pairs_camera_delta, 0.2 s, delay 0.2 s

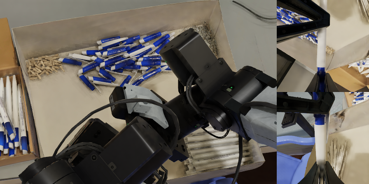R -21 91 717, -78 51 36, -19 -74 64, 8. L -68 68 667, -9 -27 96, -64 75 15, 9. Camera 856, 0 -29 -96

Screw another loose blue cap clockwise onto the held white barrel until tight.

R: position x=+0 y=-1 z=-3 rotation rx=-0.2 ry=-0.2 rz=+0.2 grip=-8 | L: position x=+3 y=+1 z=+1 rotation rx=-0.7 ry=+0.8 rz=+0.2 grip=-9
